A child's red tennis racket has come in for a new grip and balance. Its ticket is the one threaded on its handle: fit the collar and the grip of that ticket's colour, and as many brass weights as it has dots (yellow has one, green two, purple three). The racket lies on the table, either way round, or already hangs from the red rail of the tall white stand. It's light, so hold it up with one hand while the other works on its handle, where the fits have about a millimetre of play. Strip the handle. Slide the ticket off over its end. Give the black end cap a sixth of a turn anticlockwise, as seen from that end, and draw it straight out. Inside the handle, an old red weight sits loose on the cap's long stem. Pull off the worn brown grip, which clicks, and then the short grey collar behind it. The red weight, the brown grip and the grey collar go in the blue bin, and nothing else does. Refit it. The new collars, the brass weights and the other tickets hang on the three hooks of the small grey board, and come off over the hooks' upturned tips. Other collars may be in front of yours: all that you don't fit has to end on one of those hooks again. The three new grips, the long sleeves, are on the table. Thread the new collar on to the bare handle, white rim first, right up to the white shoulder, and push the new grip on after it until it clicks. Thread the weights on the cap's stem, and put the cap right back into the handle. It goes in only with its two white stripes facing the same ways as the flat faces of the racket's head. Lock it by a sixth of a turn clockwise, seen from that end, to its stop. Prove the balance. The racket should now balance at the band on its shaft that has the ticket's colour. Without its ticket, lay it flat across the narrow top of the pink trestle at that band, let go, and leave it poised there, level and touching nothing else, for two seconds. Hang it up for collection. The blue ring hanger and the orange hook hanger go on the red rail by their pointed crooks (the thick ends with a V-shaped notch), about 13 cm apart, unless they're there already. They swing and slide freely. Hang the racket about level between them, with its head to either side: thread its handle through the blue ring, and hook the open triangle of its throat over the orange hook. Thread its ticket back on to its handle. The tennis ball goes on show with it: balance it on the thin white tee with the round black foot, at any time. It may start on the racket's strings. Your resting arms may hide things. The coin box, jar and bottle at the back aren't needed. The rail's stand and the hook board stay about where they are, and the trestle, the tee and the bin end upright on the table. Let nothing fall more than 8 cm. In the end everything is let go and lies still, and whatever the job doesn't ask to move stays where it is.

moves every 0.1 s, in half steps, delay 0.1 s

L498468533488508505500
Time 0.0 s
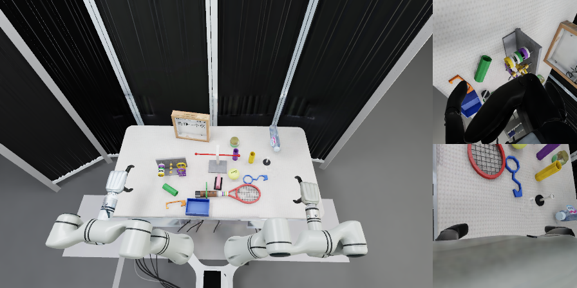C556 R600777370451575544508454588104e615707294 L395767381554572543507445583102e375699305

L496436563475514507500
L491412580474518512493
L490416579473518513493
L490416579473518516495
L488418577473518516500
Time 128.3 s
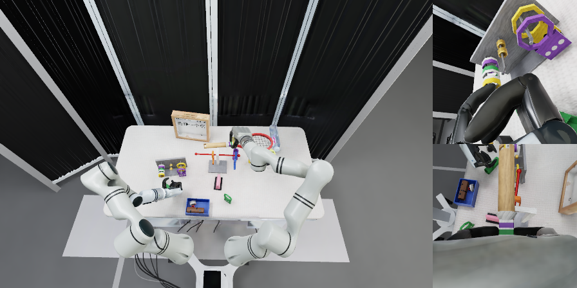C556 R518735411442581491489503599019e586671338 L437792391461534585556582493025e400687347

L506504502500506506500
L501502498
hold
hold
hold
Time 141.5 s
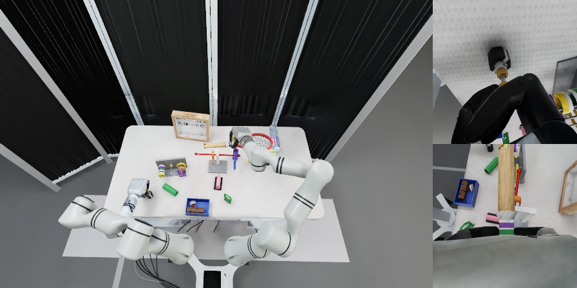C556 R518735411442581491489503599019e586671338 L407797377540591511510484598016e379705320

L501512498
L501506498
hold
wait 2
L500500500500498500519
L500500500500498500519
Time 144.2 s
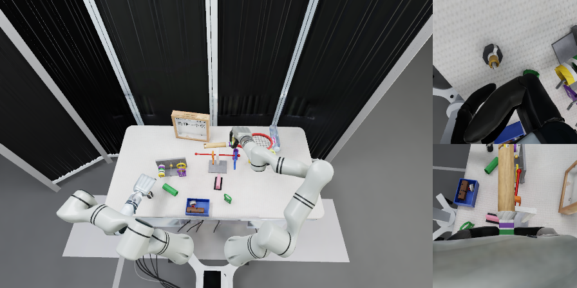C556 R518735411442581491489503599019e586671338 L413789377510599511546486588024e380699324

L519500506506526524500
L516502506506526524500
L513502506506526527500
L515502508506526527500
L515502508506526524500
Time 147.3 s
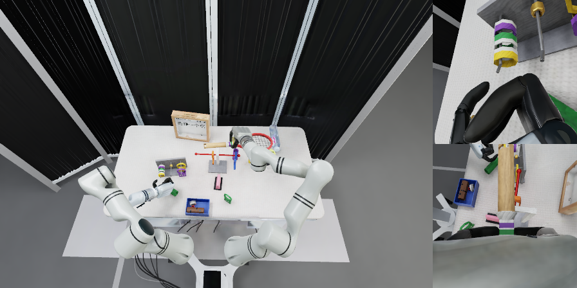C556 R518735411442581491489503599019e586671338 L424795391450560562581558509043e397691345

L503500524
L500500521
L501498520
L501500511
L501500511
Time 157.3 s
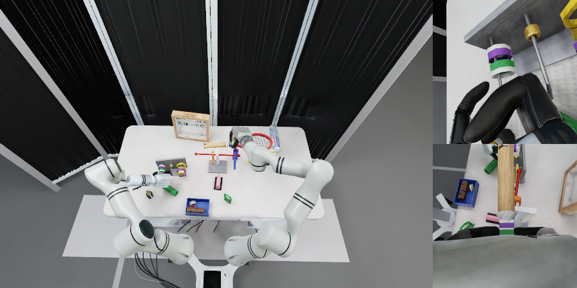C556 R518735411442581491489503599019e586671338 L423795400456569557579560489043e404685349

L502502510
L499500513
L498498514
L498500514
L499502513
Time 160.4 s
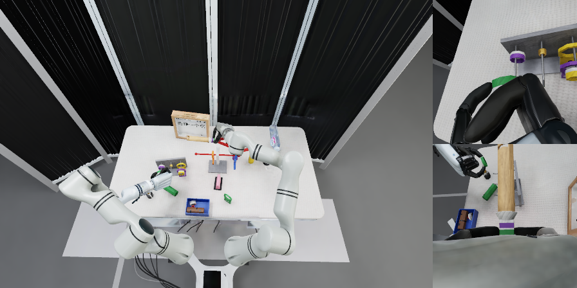C556 R497740420431571483496519598019e567679351 L428770390459568561591538518033e392675335

R475504505 L503456521512484486490
R473504506495502503490 L500456524514484491490
R470506511493502505490 L504446532517480486490
R473504506495502503490 L505454528515484486490
R475504505495502503490 L503458527513486488490
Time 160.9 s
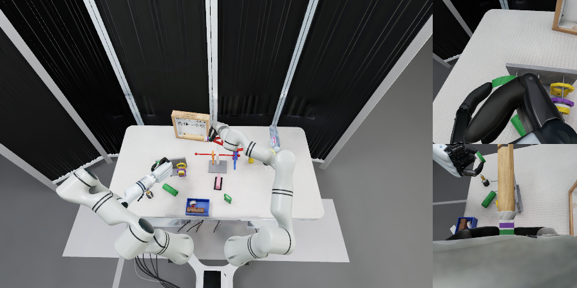C556 R491741423429567482497524597019e561681354 L430757397457564564590523537033e390676333

R469506508493502505490 L504450535516482488490
R473506506496500505490 L504454532515484489490
R472506505496500505490 L505456531515484489490
R471504509493502505490 L505448536519480487490
R473504506493502505490 L508456531516484488490
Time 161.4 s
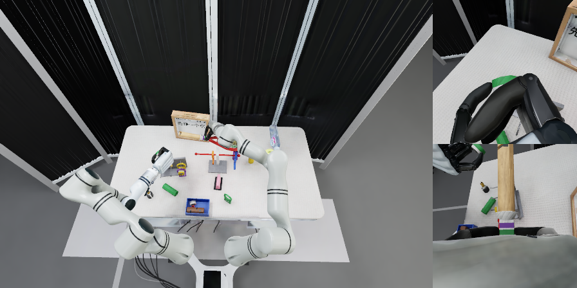C556 R485743426426564480498528596019e555684355 L430745406454559566585509552033e391678335

R484502500 L509458532516484488490
R494502498 L509452542520478486490
L509466529513486488490
L510474528513484488490
L508468536520476489490
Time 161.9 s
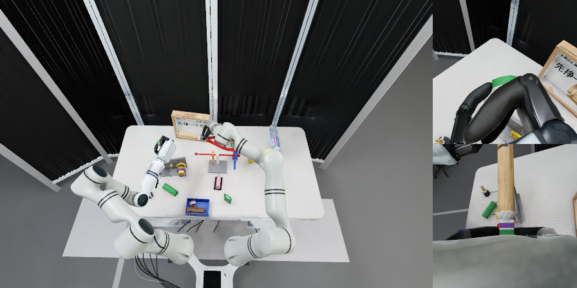C556 R483743426425563479498530595019e551685355 L432734414449554567576491564033e395686341

L521474540524474484490
L521486537522474484490
L526502531522474484490
L527512529522472484490
L530522523520474486490
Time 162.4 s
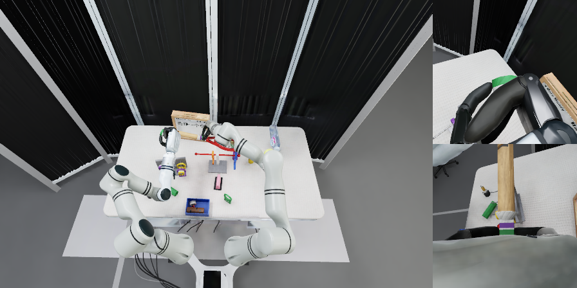C556 R482743426425563479498530595019e551685355 L437729424440546565557468576033e407703351

L528522519518476489490
L521518513512482492490
L519514506507490495490
L516510503503494497490
L516508503503496497490
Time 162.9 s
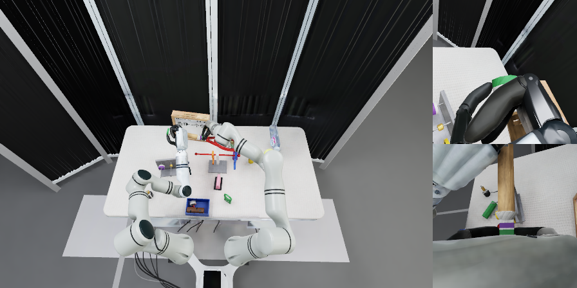C556 R482743426425563479498530595019e551685355 L443733428433544560542455579033e423718355

L513504503
L513506501503496500490
L511506502503494500490
L511506502
L506502500
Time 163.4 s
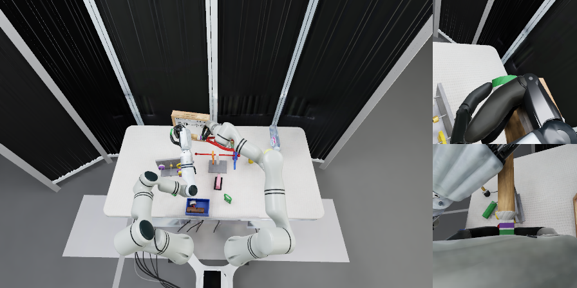C556 R482743426425563479498530595019e551685355 L446735429432543559539452579033e429721355

hold
hold
hold
L503500497502496504490
L507496495503494508490
L511498496502496507490
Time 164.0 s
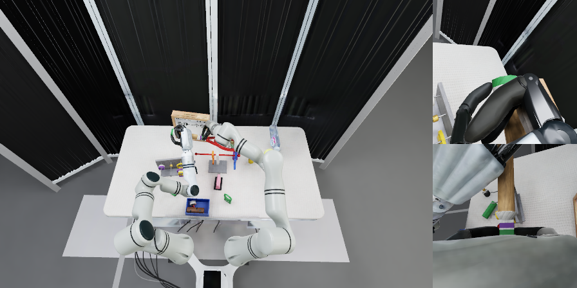C556 R482743426425563479498530595019e551685355 L447734428430541558538453579033e431722355

L511502496
L507502498
L508502499
L511502499
L510504498
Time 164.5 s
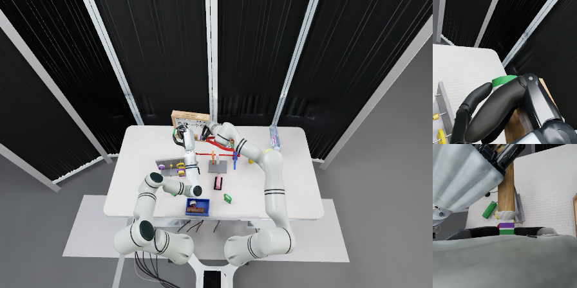C556 R482743426425563479498530595019e551685355 L450735428429540558538453580033e434723354

L508504499
L511504499
L511502499
L506502500
hold
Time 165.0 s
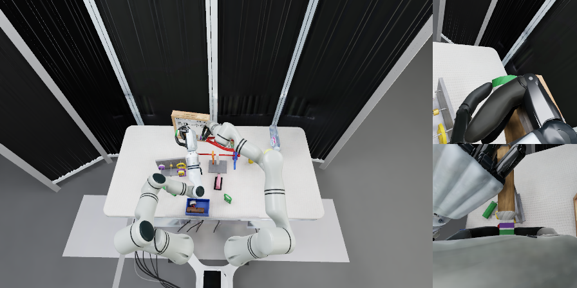C556 R482743426425563479498530595019e551685355 L452735428428540558538453580033e437724354

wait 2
L510502501
L517504499
L517506499
L514504499
L516504500
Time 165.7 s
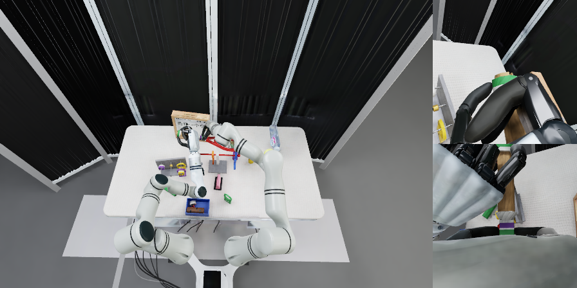C556 R482743426425563479498530595019e551685355 L455736427428539558538453580033e439725354

L516504500
L514504499
L508502499
L503500500500500500522
L500500500500500500522
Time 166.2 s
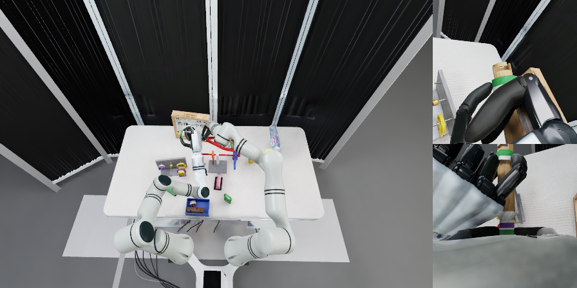C556 R482743426425563479498530595019e551685355 L458737427429540558538453580033e442726353

L499500502500500500517
L499500502500500500505
hold
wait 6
L495476488
L490452475
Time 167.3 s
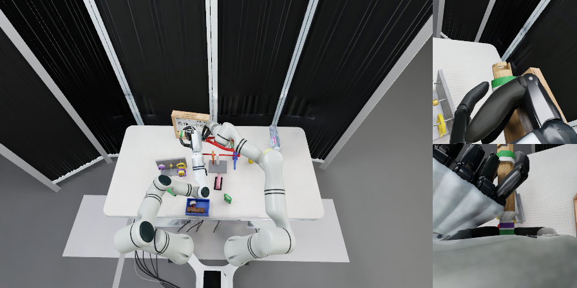C556 R482743426425563479498530595019e551685355 L458736427429540558538453580044e441725353

L476456466498506493500
L466474463495514485500
L455494458492520479500
L452508458490524478500
L450524457487522478500e394506469
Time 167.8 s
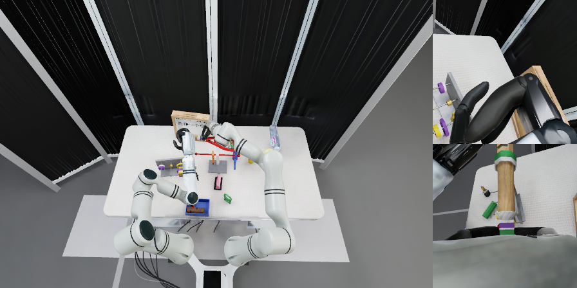C556 R482743426425563479498530595019e551685355 L451730418441550563542452577044e427719355

L454534455486522477500e395514456
L474526472489512485500
L480530474489508491500
L481544464485514484500
L475544465486512485500e440512456
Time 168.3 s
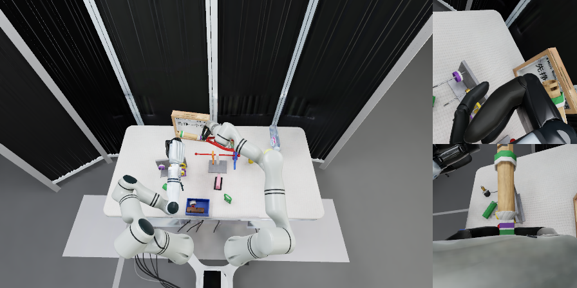C556 R482743426425563479498530595019e551685355 L443738409461566564546453576044e408720348

L479546469488510487500e447516454
L482556466485510484500
L480560462482510487500
L482560463482510487500
L483560464482508487500
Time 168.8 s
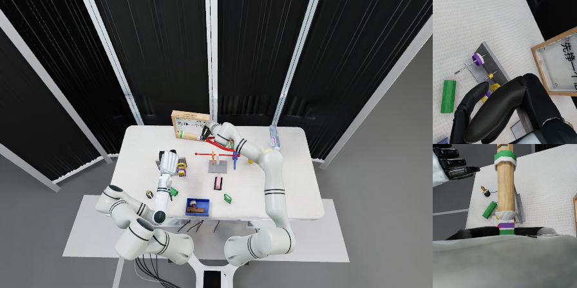C556 R482743426425563479498530595019e551685355 L438752400478579558547457577044e396721338

L482560463484508488500
L489538477491506492500
L487538478490506494500
L488550471485508487500
L481562464484508488500
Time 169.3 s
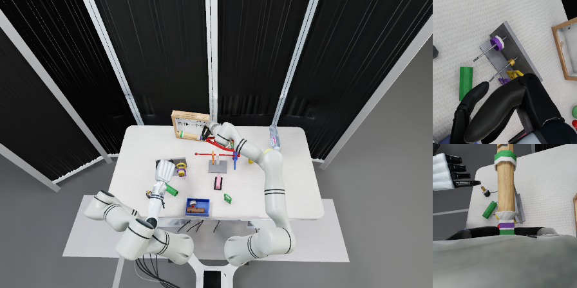C556 R482743426425563479498530595019e551685355 L435765392491587548547461579044e389719331

L487536478491506495500
L490538478487506494500
L494552473481508486500
L488556474481506491500
L494556476477506490500
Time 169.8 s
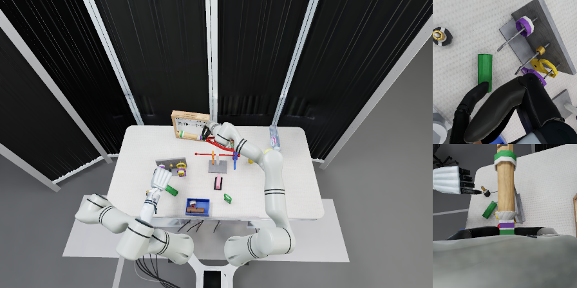C556 R482743426425563479498530595019e551685355 L433778386504593535548467581044e385716327

L504562474471506485500
L500540484482504493500
L509532492481504494500
L519540493471504491500
L514526496480502496500
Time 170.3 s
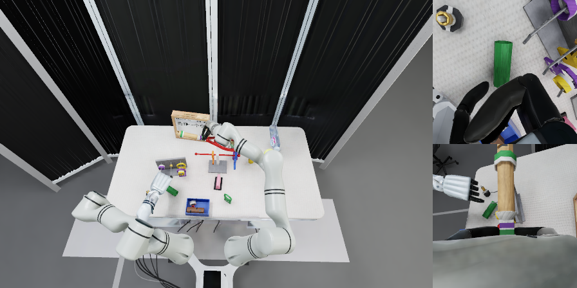C556 R482743426425563479498530595019e551685355 L434790381515598514548480585044e385711329

L514520499483502496500
L520526499477502493500
L520524501478502494500
L511512502489500498500
L509510502490500499505
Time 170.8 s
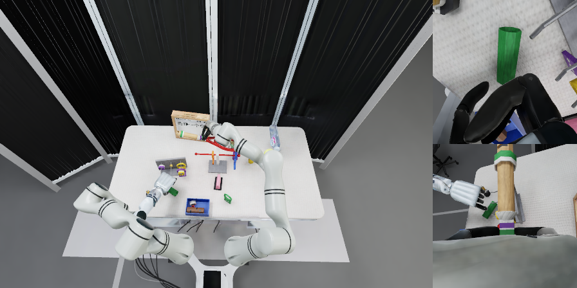C556 R482743426425563479498530595019e551685355 L438797381520598496548494587044e387705334

L511512499489500498505
L513510501490502496500
L510510501490502496500
L509510502491500498500
L509510502491500498500
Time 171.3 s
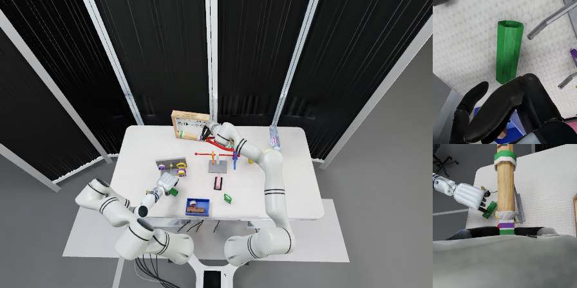C556 R482743426425563479498530595019e551685355 L440800380522597487549501587045e389703337

L509510502491500498500
L506504502
hold
hold
hold
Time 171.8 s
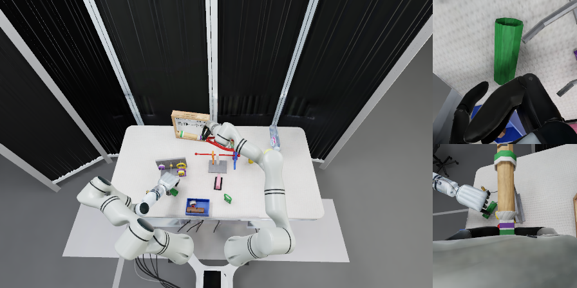C556 R482743426425563479498530595019e551685355 L441801381523596482548504587045e390702339

L500514500
L498524499
L501528496
L501524496500502500500
L501514496
L498512496
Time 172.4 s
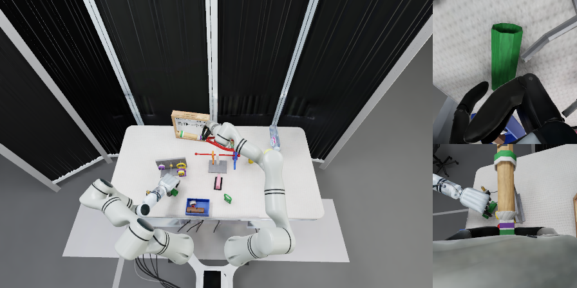C556 R482743426425563479498530595019e551685355 L441806381523596483549504587046e391706338

L500514497
L500518497
L501518496
L500514497
L500508497498500499460
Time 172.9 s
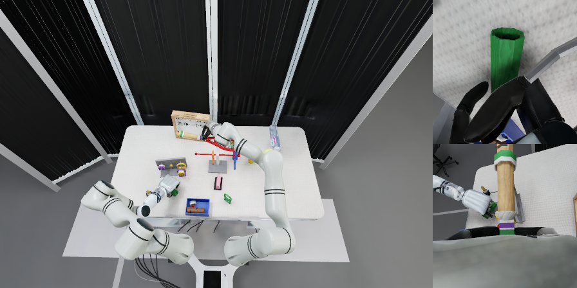C556 R482743426425563479498530595019e551685355 L441809381523596483549504587046e391709338

L500504497500500500460
L500502497500500500474
L500502497500500500474
L500502497500500500474
hold
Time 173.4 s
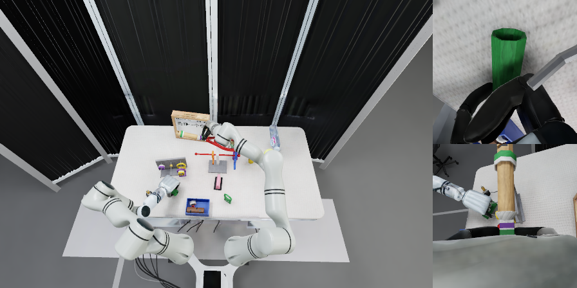C556 R482743426425563479498530595019e551685355 L441810381523596483549504587031e391709338

hold
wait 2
L501470498
L503440497498502499490
L508410499501502490490
L515396498501502480490
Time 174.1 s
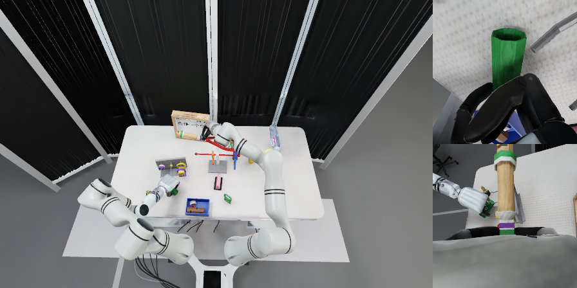C556 R482743426425563479498530595019e551685355 L441802379525595481550504587031e390703337

L508394518509500484490
L498400538517498493490
L493408560521492500490
L487416573526490504490
L483422581527488508490
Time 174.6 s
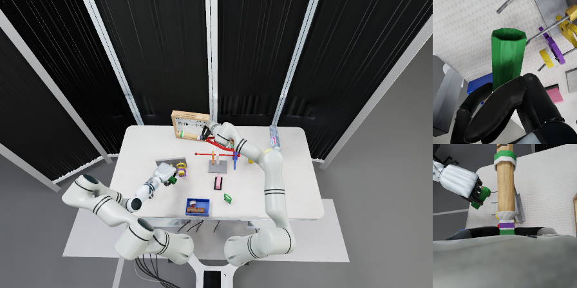C556 R482743426425563479498530595019e551685355 L442778387533594492547491588031e387686334

L483428583526488510490
L489424583525486508490
L487422582526484510490
L493418578525482508490
L498416575520480507490
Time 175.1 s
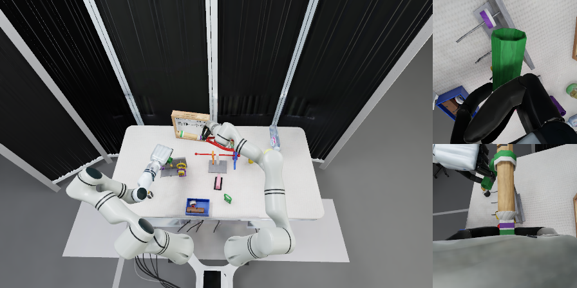C556 R482743426425563479498530595019e551685355 L437760407524596517537475590031e392681338

L505410571519478506490
L509406566517476504490
L514404563514474505490e564458530
L515402561514474505490e569458528
L520436538510484504490
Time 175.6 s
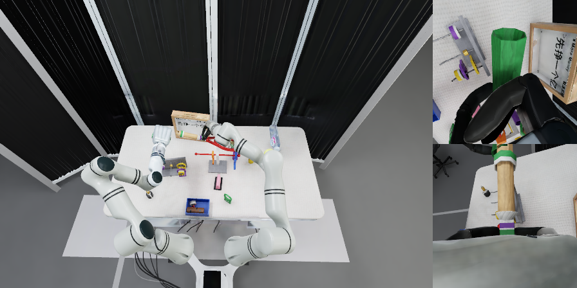C556 R482743426425563479498530595019e551685355 L438739424511593534519465592031e404674345

L522476514506494500490
L519498503
L517492504502498501490
L516490506
L517492504
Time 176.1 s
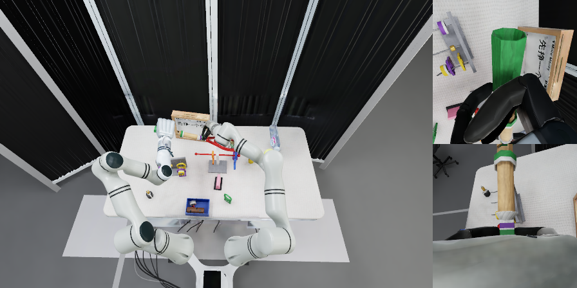C556 R482743426425563479498530595019e551685355 L442733428508592537514462591031e411672348

L513494503501498498490
L509494502
L504494501
L502494501
L502496501
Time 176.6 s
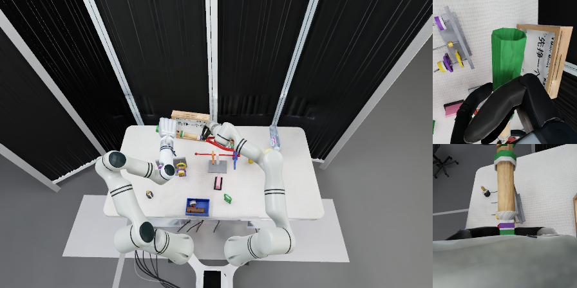C556 R482743426425563479498530595019e551685355 L444733428508592538513462591031e413672350

L502496501
L502494501
L502496501
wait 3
L507500498503500503490
L513500498505500504490
L513504498
L510506498
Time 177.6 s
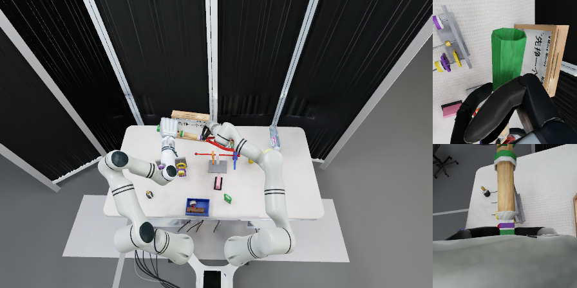C556 R482743426425563479498530595019e551685355 L445732428507591540514460590031e415673351

L511506499
L508506499
L510504498
L513504498
L513504498
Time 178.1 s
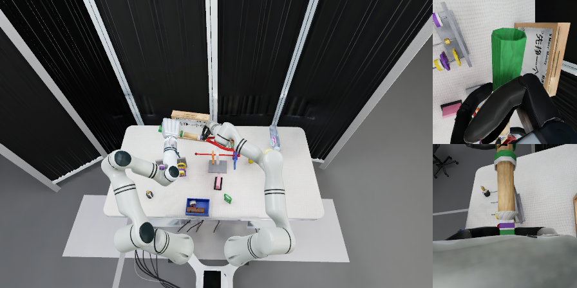C556 R482743426425563479498530595019e551685355 L447733428506591540514460590031e417674352

L514506499
L517506499
L511504499
L506502500
hold
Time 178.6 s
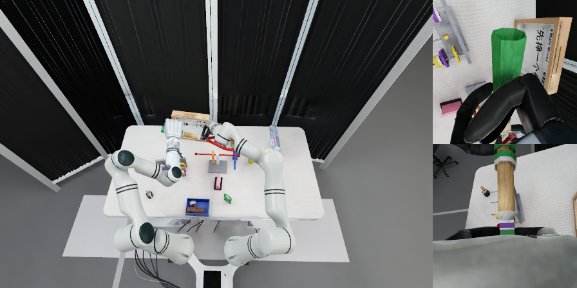C556 R483743426425563479498530595019e551685355 L450734428506591540514460590031e419675353

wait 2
L517506496502498501490
L532508494
L549514492
L552516495
L555518495
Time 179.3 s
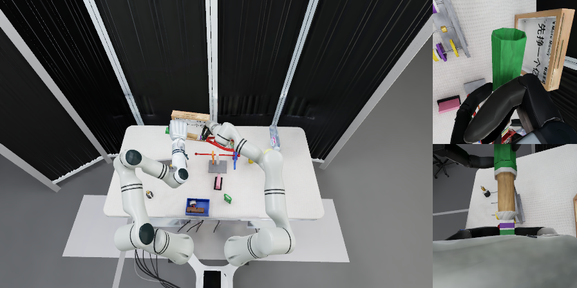C556 R482743426425563479498530595019e551685355 L456735427505591541513459590031e425678356

L548516497
L532512496
L527508497
L524508497
L527508497
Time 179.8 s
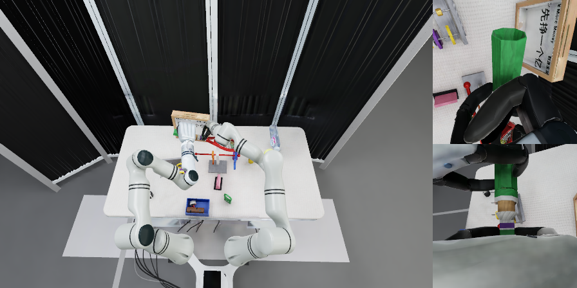C556 R482743426425563479498530595019e551685355 L465738427505591541513459590031e434682358

L522508496
L518506497
L517506499
L521506497
L522506496
